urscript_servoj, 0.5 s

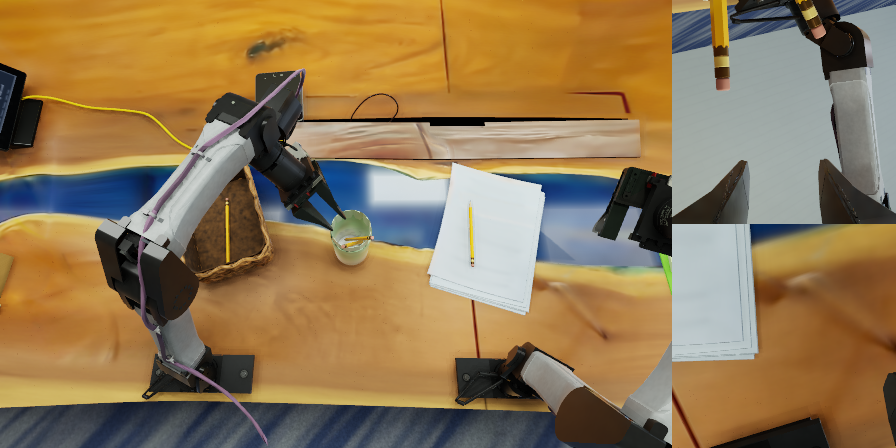R joints -31 71 89 -78 -6 -11, 210 -425 281, 48 -17 -86, -32 -95 1, 87. L joints -25 113 107 -84 44 -53, 258 36 230, -29 -62 -73, 54 -73 42, 27. Camera 0 -1 851, 37 5 -93, 2 -100 -4
servoj([-0.5365, 1.2306, 1.5493, -1.3608, -0.0997, -0.1933]) # right
rq_move(0) # right
servoj([-0.4410, 1.9644, 1.8672, -1.4667, 0.7627, -0.9296]) # left
rq_move(174) # left

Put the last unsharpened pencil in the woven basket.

servoj([-0.4102, 2.0327, 1.7890, -1.5338, 0.9122, -0.8224]) # left
rq_move(171) # left
